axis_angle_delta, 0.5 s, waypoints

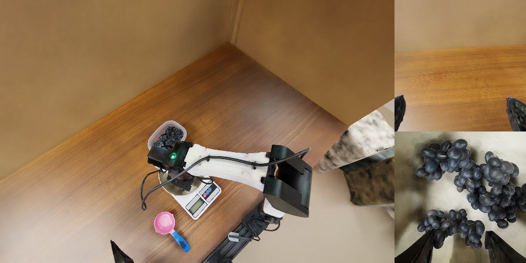R 271 -88 80, -1 0 -100, 47 -88 0, 44. L 244 240 167, 99 -7 -11, -8 -100 -5, 96. Camera 144 -32 766, 33 -28 -90, -64 -77 0

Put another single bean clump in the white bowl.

right position: 1.7 0.2 9.6; rotation: 0.24 -0.46 -0.85 1.9; gripper: 4.5
left rotation: 0.97 -0.24 -0.08 0.1; gripper: 9.6
